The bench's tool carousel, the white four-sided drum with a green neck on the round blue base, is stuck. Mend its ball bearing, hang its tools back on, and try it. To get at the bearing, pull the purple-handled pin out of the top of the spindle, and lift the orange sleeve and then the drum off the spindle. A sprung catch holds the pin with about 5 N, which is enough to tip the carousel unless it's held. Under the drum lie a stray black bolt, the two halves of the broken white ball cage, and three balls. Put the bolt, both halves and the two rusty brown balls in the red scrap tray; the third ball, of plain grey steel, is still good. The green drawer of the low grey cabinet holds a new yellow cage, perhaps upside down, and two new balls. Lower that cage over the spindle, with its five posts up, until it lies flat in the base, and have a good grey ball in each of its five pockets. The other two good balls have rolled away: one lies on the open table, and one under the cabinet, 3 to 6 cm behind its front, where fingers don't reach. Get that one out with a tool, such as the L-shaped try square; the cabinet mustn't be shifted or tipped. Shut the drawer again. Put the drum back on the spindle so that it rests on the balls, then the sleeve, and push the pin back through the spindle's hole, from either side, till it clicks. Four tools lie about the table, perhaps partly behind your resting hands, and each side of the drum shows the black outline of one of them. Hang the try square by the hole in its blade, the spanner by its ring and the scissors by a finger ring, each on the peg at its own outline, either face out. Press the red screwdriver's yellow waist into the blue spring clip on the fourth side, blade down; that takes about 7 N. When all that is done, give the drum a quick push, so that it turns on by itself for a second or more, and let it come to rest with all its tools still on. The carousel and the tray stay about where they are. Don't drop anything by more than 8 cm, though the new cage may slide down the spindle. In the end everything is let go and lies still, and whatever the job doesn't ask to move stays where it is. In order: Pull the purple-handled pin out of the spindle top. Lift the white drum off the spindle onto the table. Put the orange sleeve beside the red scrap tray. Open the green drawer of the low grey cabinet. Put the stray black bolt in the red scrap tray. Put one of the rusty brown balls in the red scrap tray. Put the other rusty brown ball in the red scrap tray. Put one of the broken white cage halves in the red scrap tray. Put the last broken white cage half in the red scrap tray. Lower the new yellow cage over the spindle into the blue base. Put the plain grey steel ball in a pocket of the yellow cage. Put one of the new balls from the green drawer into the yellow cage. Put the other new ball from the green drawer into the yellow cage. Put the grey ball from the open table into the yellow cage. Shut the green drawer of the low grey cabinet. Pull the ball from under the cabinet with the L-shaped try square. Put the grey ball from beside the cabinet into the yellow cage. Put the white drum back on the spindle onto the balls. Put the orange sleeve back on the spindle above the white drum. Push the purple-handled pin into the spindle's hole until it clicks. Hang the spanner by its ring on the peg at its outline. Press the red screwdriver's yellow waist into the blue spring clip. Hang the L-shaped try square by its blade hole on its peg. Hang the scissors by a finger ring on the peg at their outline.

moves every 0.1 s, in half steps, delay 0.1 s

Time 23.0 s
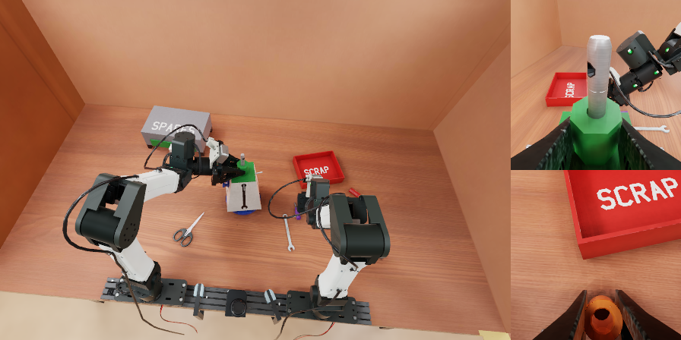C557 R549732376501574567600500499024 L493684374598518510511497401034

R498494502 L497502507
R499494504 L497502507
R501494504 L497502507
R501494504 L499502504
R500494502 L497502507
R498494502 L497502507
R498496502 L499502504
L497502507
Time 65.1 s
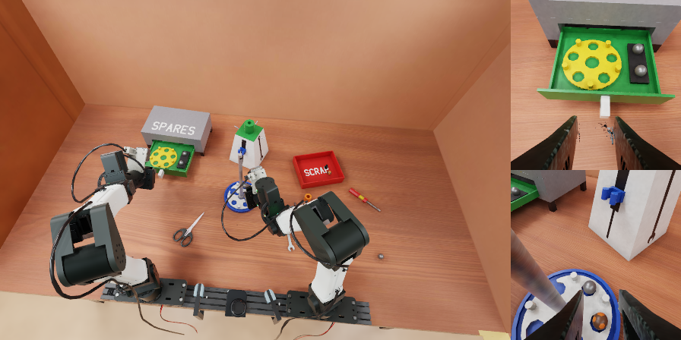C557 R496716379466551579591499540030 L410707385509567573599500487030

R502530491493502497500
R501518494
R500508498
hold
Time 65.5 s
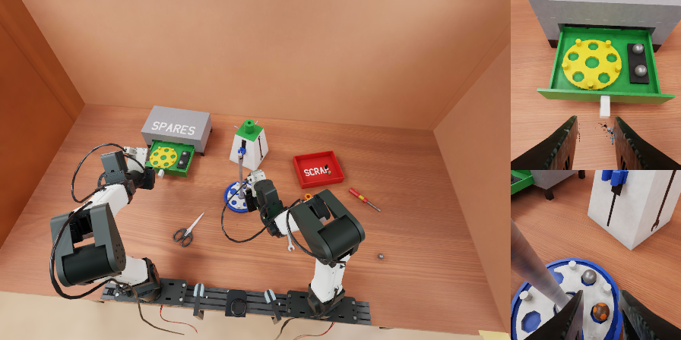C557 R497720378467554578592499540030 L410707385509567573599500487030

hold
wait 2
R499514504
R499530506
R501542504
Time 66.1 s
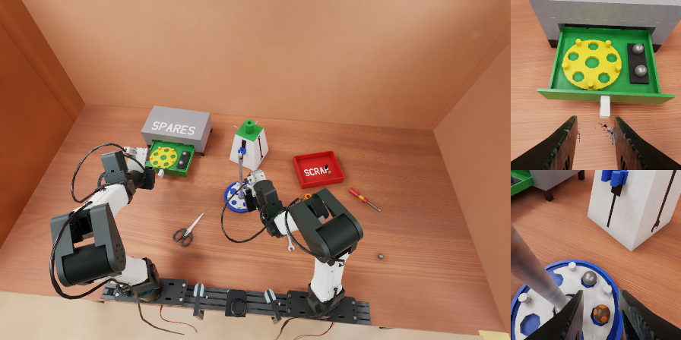C557 R496721378467553578592499539030 L410707385509567573599500487030

R502544502
R502534500
R503528497
R504514499
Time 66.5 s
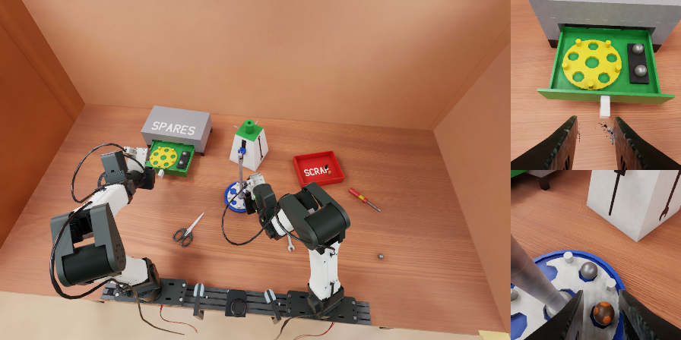C557 R496728379467553578592499539030 L410707385509567573599500487030

R504508499
R504502499
R504502499
hold
R504502499
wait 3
R498500498500498500478
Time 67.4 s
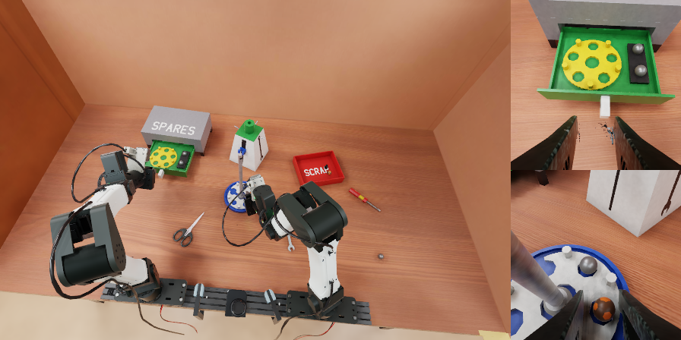C557 R496729378467554578592499539030 L410707385509567573599500487030

R500500500500498500478
R500500500500498500490
R500500500500500500492
R500500500500500500492
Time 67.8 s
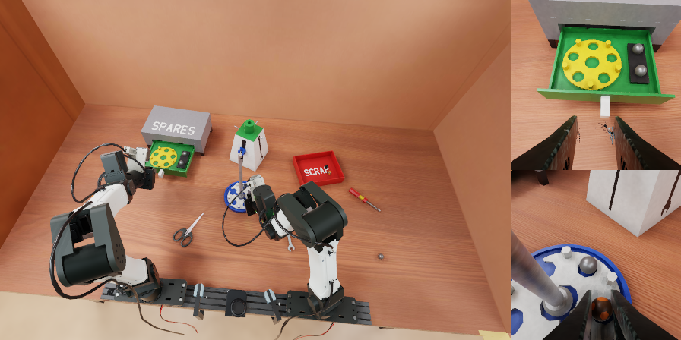C557 R496729378467554578592499539017 L410707385509567573599500487030

R500500500500500500492
R492460512505500503490
R485418524511500506490
R491396526511500506490
R495380534514500507490
R534384554511504504490
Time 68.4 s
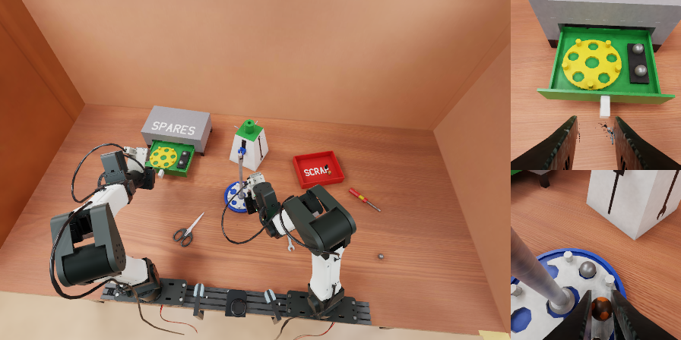C557 R497724378468556577592499539017 L410707385509567573599500487030

R572396570508508498490
R611424587501512494490
R626446592494510489490
R633454594490510490490
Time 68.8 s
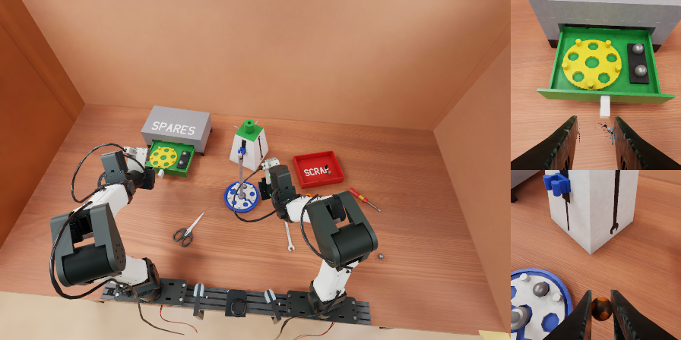C557 R513716387477562575595498531017 L410707385509567573599500487030

R631452599492508491490
R632460601491508494490
R633470596489508494490
R635476596489508498490
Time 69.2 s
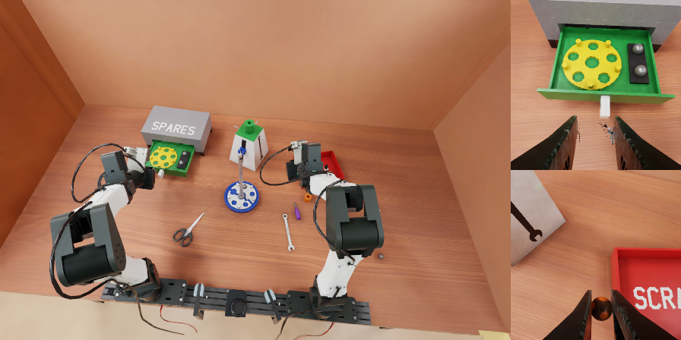C557 R539714401489572569598496520017 L410707385509567573599500487030

R637480596490508500490
R625496586492504502490
R610512575497502503490
R563546548497498503490
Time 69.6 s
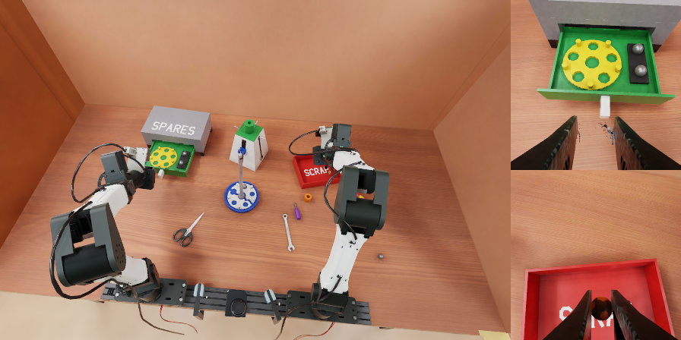C557 R564716414494578562599498512017 L410707385509567573599500487030

R528572525
R503570514
R493558508
R491538498
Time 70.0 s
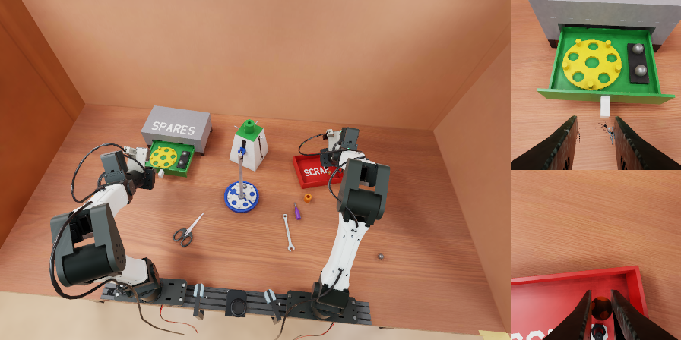C557 R571727418494579561599499511017 L410707385509567573599500487030

R491522498
R492506500
R493502504
R492502502
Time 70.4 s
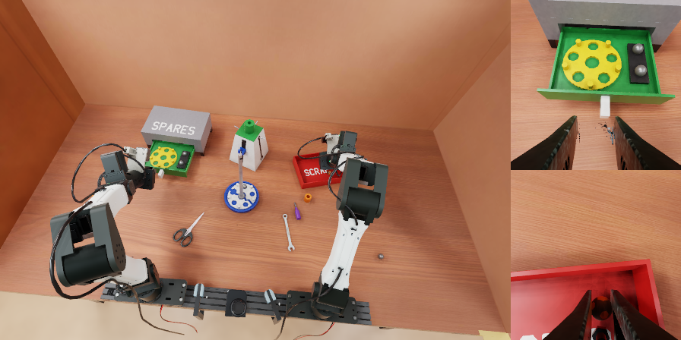C557 R570730417493579561599499512017 L410707385509567573599500487030

R492502502
R494502501
R496502501
hold
hold
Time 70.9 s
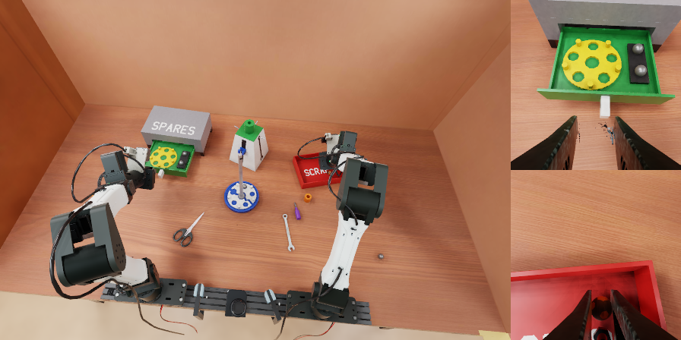C557 R570730417493579561599500513017 L410707385509567573599500487030

hold
hold
hold
R500500502498502500515
R500500502498502500515
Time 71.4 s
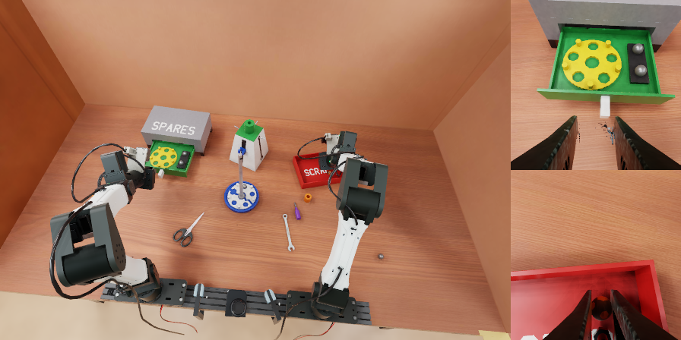C557 R570731417492579561599500513018 L410707385509567573599500487030

R502498502500502500511
R502496502
R502496502
R502496502
R505450513506500499500
R508404527514500497500
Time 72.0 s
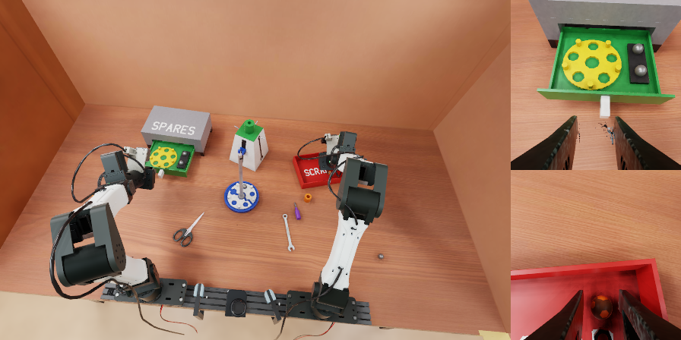C557 R570731417492580560599500513030 L410707385509567573599500487030

R502378530516500497500
R498362527518500496500
R470392492515498495500
R443430461511496496500
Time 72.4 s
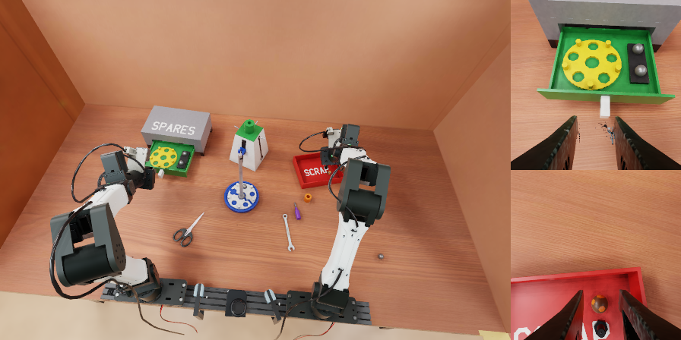C557 R570722418492580560599500513030 L410707385509567573599500487030

R403462420507492496500
R383478400506488499500
R373476394508486498495
R374468398514484499495
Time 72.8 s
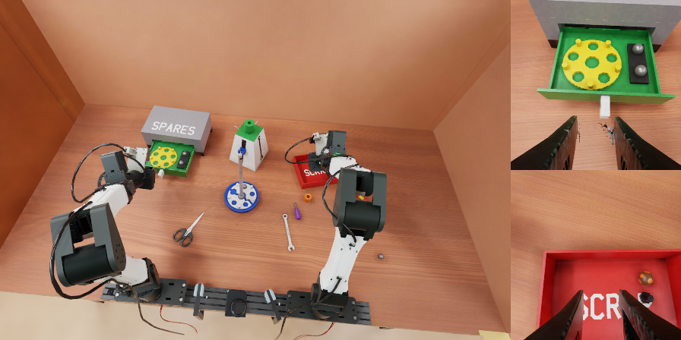C557 R553718406488578561598498521029 L410707385509567573599500487030

R376468400515484501494
R378476397513482501500
R378480397513482503500
R378480397515484505500
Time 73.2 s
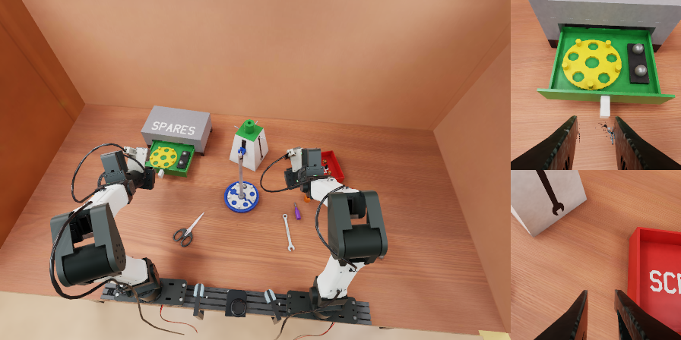C557 R530716389479574564594497535023 L410707385509567573599500487030

R378484399514486507500
R379486401510488510500
R383496412506490509500
R388504424504494507500
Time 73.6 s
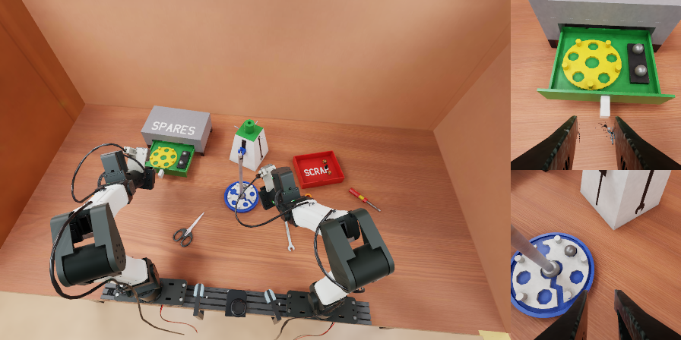C557 R505715371465569563587498550023 L410707385509567573599500487030

R401502456506500507500
R413502484506504507500
R455526499501508504500
R482532510503510503500
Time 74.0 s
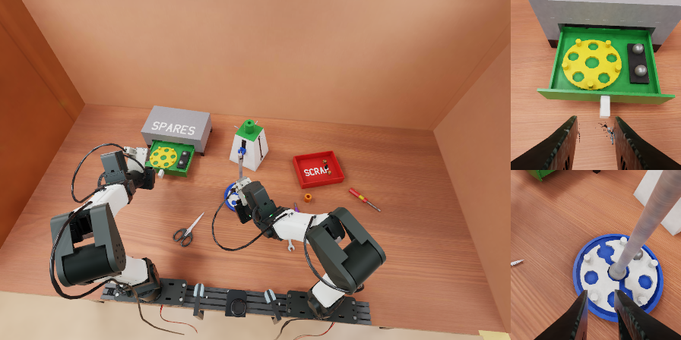C557 R486717362459568561582499557023 L410707385509567573599500487030

R498518511502510502500
R505510503502508500500
R504498501
R504496501
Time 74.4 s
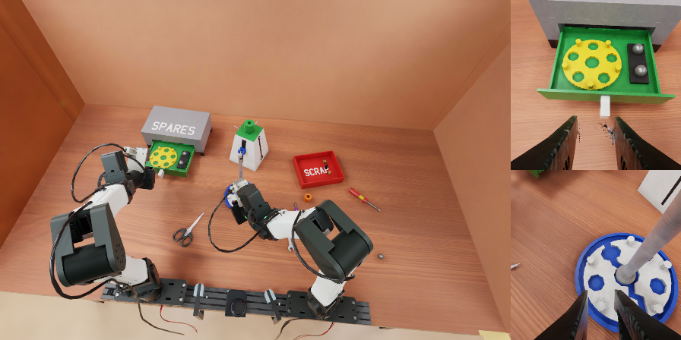C557 R485721364460567562584500555023 L410707385509567573599500487030

hold
hold
hold
R503502497
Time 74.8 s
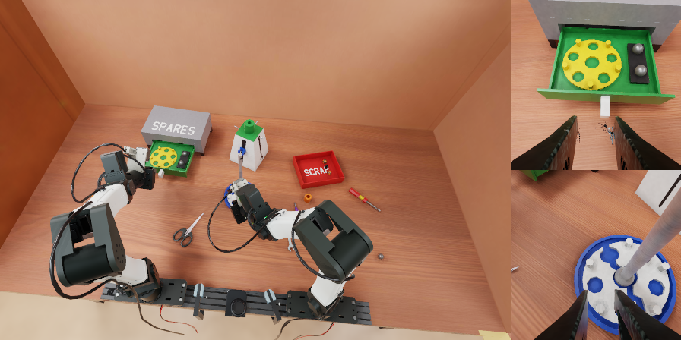C557 R485720364460566564585499553023 L410707385509567573599500487030

R503502497
R503502497
hold
hold
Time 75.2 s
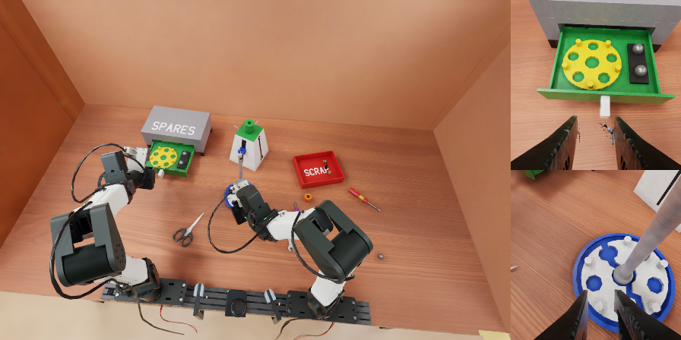C557 R485721364461566564585499553023 L410707385509567573599500487030

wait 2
R498512500
R498528500
R500544498
R502558491493500495500
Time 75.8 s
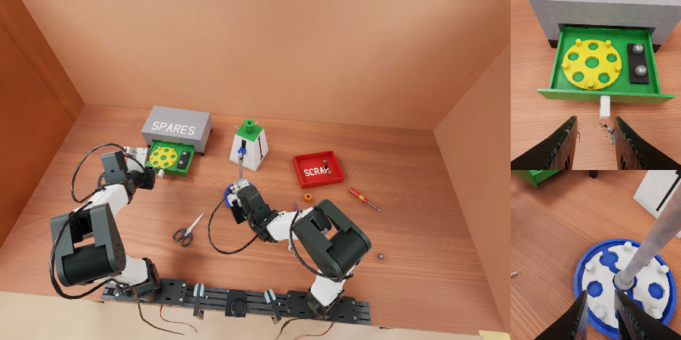C557 R485721365460564566585500553023 L410707385509567573599500487030

R503548493495500495500
R501538494
R501526496
R503520495
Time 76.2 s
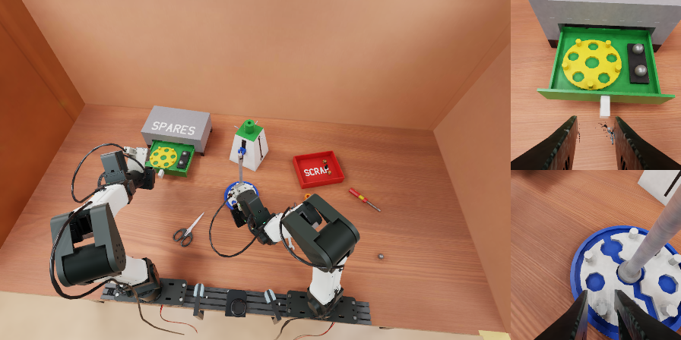C557 R485727364460565565585499553023 L410707385509567573599500487030

R502514498
R502514498
R502512498
R502512498
R502510498
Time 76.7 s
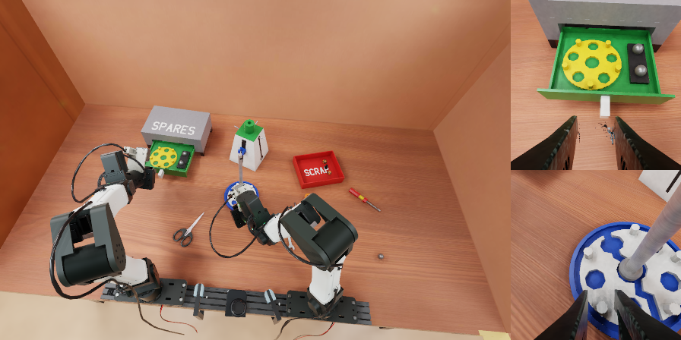C557 R485728364461565565585499553023 L410707385509567573599500487030

R502506498
hold
hold
hold
R500500500500500500477
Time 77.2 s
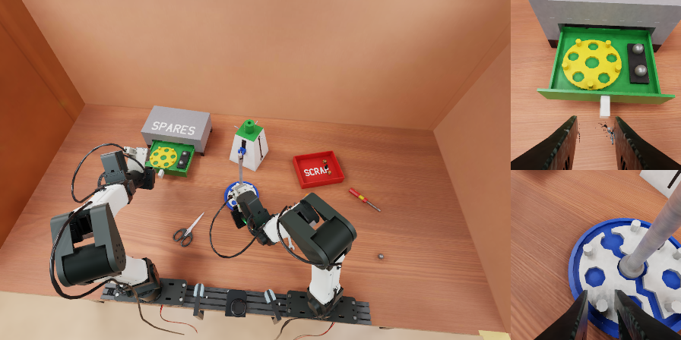C557 R485729364461566564585499553023 L410707385509567573599500487030

R500500500500500500477
R500500500500500500493
R500500500500500500493
R500500500500500500493
R490464510505500505493
R480428521510500508493
R476416513510500510493
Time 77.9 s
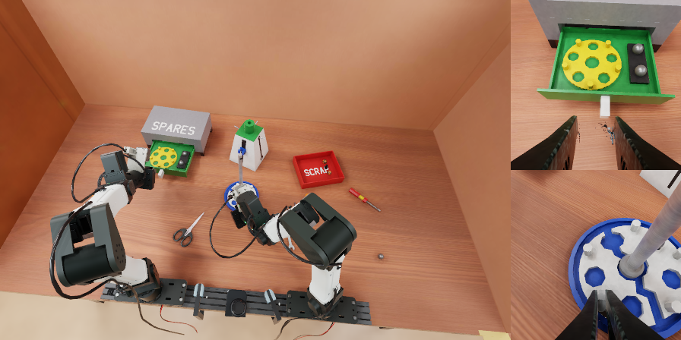C557 R485728363461567564585499553008 L410707385509567573599500487030

R473408510511502512493
R489424486508500507493
R505440464502500502493
R536446449501496496493
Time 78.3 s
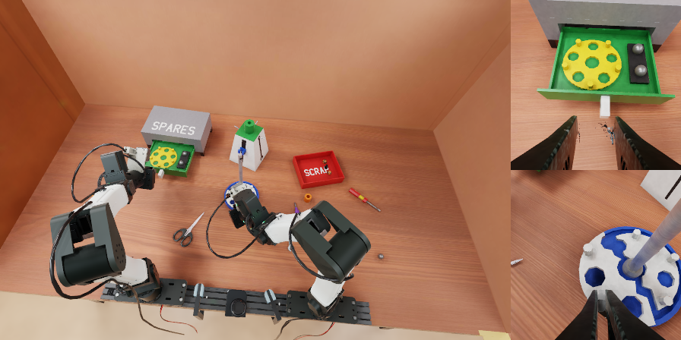C557 R484721360461567563584499554008 L410707385509567573599500487030

R566456437498494490493
R588454455497490488493
R595450476499484486493
R602440536499476484493
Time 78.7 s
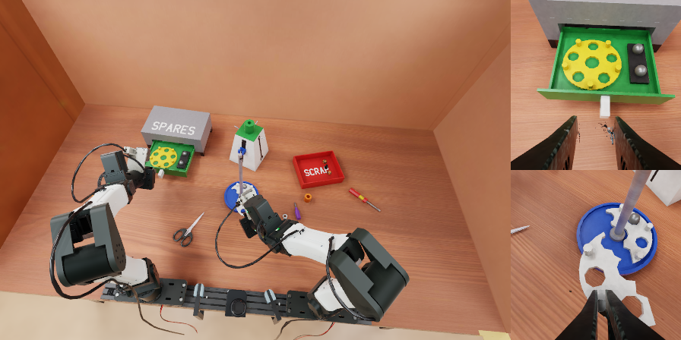C557 R497716350466573559584495554008 L410707385509567573599500487030

R598434577497466484493
R590428614496456489493
R583428630499448496493
R587450629502444502493
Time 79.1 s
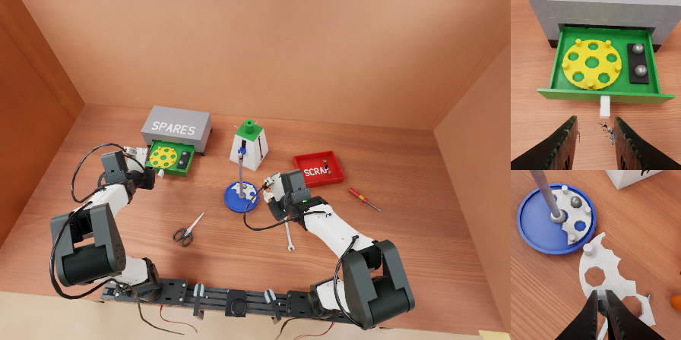C557 R522710364473584547580493560008 L410707385509567573599500487030

R591464628506444509493
R591474628511446514493
R595480629518452519493
R595488627523458522493
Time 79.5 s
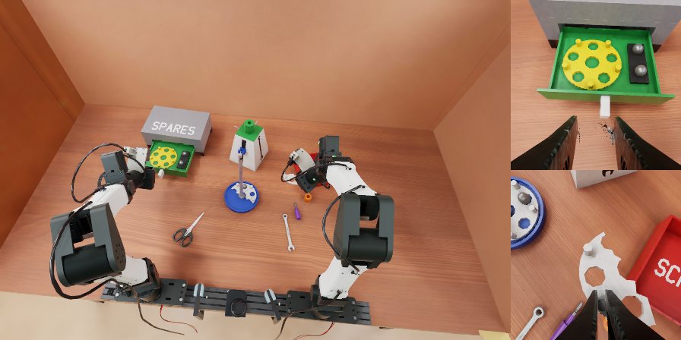C557 R539710382464586536570500571008 L410707385509567573599500487030

R596494623525464523493
R575500601525472519493
R556506580524478517493
R524526544517482513493
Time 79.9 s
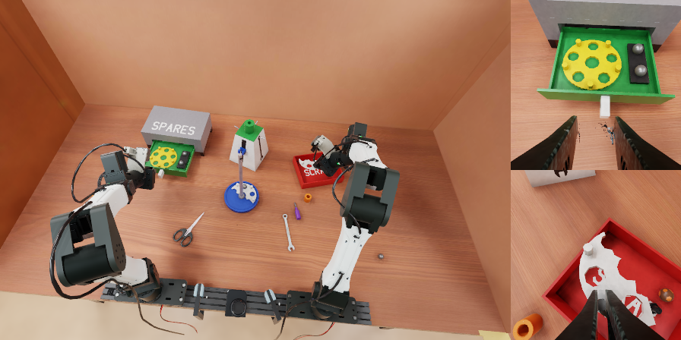C557 R556715400453581535562502578008 L410707385509567573599500487030

R504550520513488512493
R498552509510492508493
R493552497504494509493
R494532493502494508493
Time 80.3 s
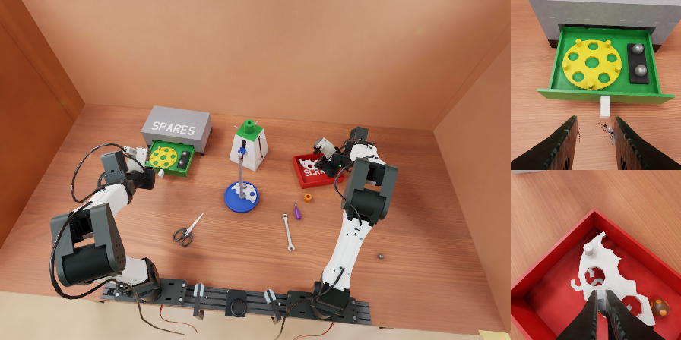C557 R558724404450578537558499581008 L410707385509567573599500487030

R495514495502496508493
R496498499504496507493
R498498498504496507493
R498498498504496507493
R498498498504496507493
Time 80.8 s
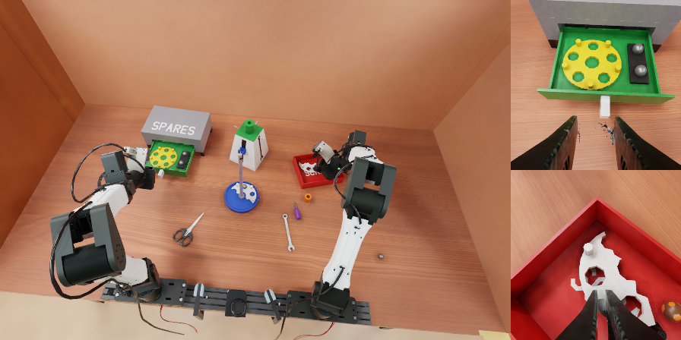C557 R557727403449578536558500582008 L410707385509567573599500487030

R500500498501498506493
hold
hold
hold
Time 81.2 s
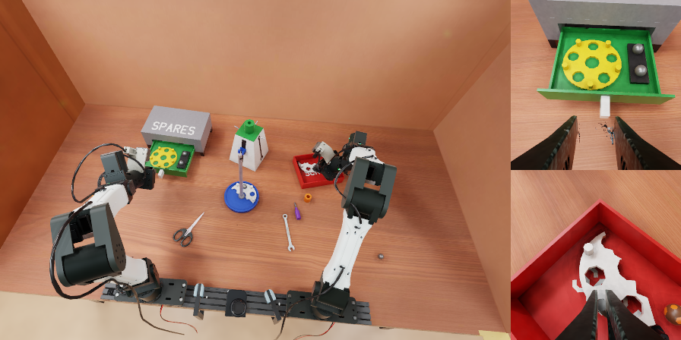C557 R557727403447577536557501582008 L410707385509567573599500487030

hold
hold
hold
R500498500500500500514
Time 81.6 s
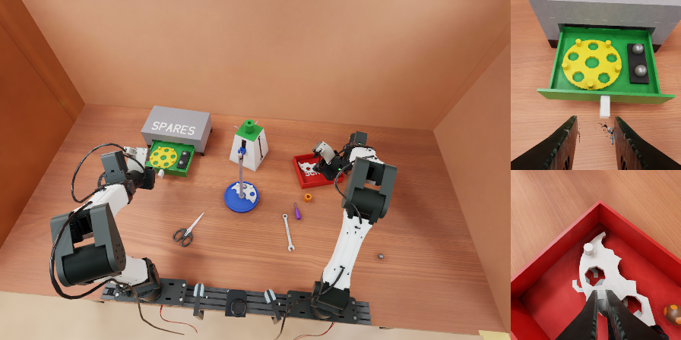C557 R557727403446576536557501582008 L410707385509567573599500487030

R500498500500500500514
R500500500500500500511
hold
hold
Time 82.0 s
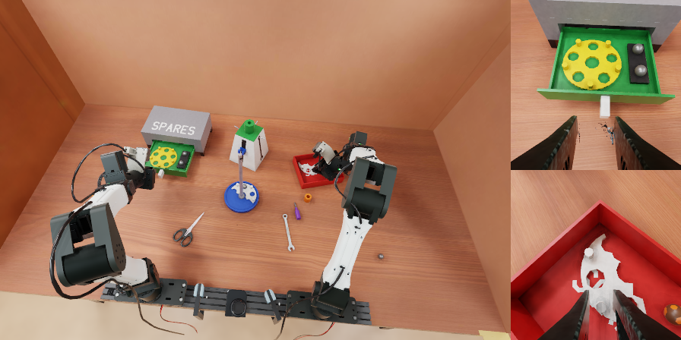C557 R557727403446576536557501582021 L410707385509567573599500487030

hold
R504458511506500499500
R507416521513500495500
R501384524515498495500
R493358526519496494500
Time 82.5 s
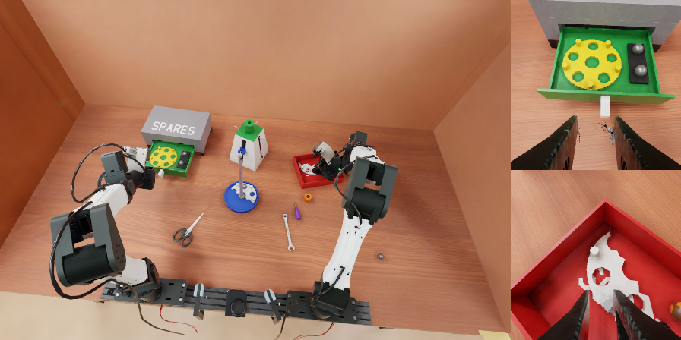C557 R557725402445577533557505582021 L410707385509567573599500487030

R452370504520494496500
R411394484518490500500
R360428458513482505500
R332452450510478508500
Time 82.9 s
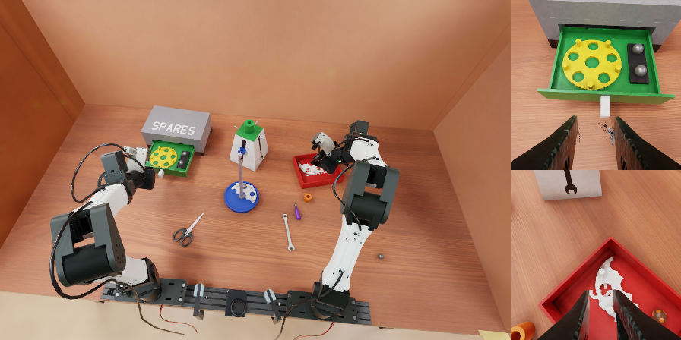C557 R550711401445575535553499585021 L410707385509567573599500487030

R325466445507478513500
R327470445505478515500
R331478444503478516500
R333488444503478516500
